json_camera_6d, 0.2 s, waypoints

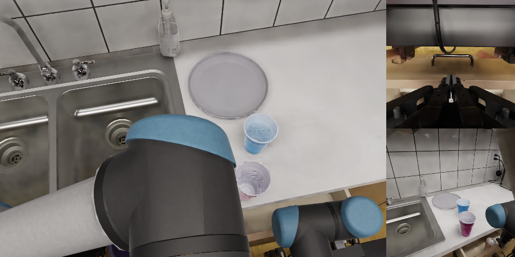R 312 277 873, -2 39 92, -98 18 -10, 1. Camera 890, 0 -47 -88
{"arm": {"position": [0.312, 0.277, 0.873], "rotation": [0.203, 0.903, -0.377, -0.979, 0.179, -0.099], "gripper": 0.001}}

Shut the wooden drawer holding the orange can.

{"arm": {"position": [0.313, 0.291, 0.882], "rotation": [0.202, 0.904, -0.377, -0.979, 0.178, -0.099], "gripper": 0.000}}
